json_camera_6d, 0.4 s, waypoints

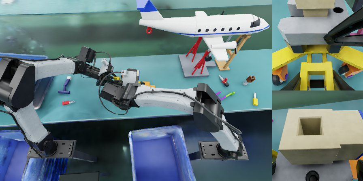R -25 -41 707, 11 -49 86, 99 10 -7, 94. L -109 -53 749, 86 31 39, -9 87 -49, 32. Camera 714, -1 -49 -87
{"right": {"position": [-0.025, -0.041, 0.707], "rotation": [0.051, -0.866, -0.498, 0.993, 0.098, -0.070], "gripper": 0.094}, "left": {"position": [-0.109, -0.053, 0.749], "rotation": [0.495, -0.389, -0.777, -0.090, 0.866, -0.491], "gripper": 0.032}}

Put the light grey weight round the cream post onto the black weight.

{"right": {"position": [-0.028, -0.040, 0.706], "rotation": [0.063, -0.866, -0.496, 0.993, 0.102, -0.053], "gripper": 0.084}, "left": {"position": [-0.110, -0.054, 0.749], "rotation": [0.494, -0.393, -0.775, -0.076, 0.869, -0.489], "gripper": 0.020}}
